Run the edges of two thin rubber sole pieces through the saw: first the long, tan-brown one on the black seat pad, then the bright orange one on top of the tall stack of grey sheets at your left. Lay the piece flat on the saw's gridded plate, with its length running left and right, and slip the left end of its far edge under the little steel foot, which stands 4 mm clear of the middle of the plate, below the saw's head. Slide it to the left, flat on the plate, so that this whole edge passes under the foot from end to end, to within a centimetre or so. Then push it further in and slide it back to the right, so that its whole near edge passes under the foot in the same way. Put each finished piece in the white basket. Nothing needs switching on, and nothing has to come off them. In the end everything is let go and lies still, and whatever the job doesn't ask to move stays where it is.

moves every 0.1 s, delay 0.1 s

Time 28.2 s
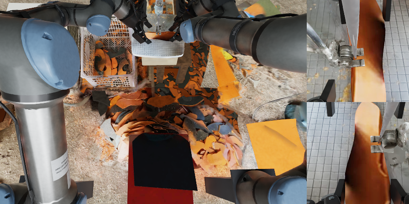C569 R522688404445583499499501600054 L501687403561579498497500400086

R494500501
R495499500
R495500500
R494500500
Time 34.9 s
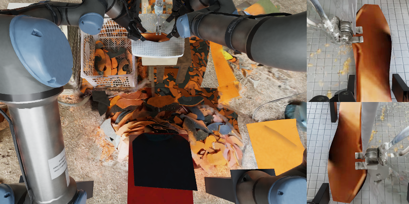C569 R518685409442582500499500600087 L493687403559580498497500400043

R500503505 L488499500
R501504504 L488498502
R500504506499500501500 L487498503500500501490
R500504505 L489498503
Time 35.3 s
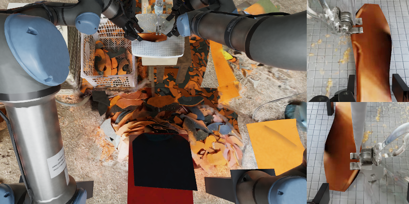C569 R518685411441581500499499600087 L489688403559581498497500400043

R500504505 L489499505
R500504505 L488499506
R500504505 L489499506
R501505504500500501500 L490500507500500501490
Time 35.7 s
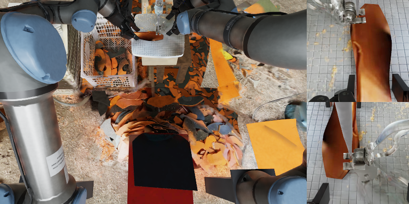C569 R517685413441580500499500600087 L485687405559581498497500400043

R500505505 L489500508
R500505504 L490500506
R500504504499500501500 L491500507
R501505504 L491500510
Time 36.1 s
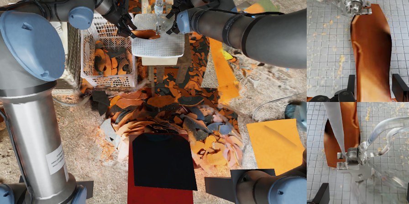C569 R517686415440580500499500600087 L482687407558581498497500400043

R501506506 L493500514
R500506505500500501500 L497500515500499501490
R500505501 L505500513
R500504497 L509500511
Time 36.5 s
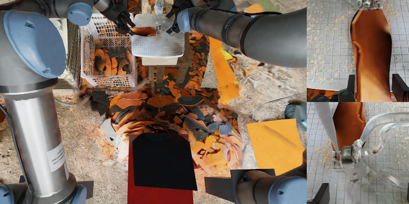C569 R518687417439579500499500600087 L480687412558582499498500400043

R500504494 L514500507
R500503494 L514500505
R500501496 L516500504
R500501498 L515500504
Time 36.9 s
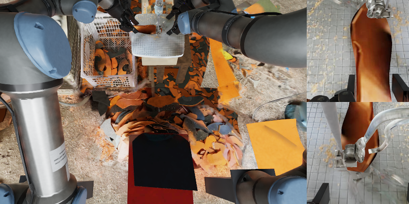C569 R518688415438579500499500600087 L485687414557582499498500400043

L516501504
L516501503500500501490
L516500502
L516500501
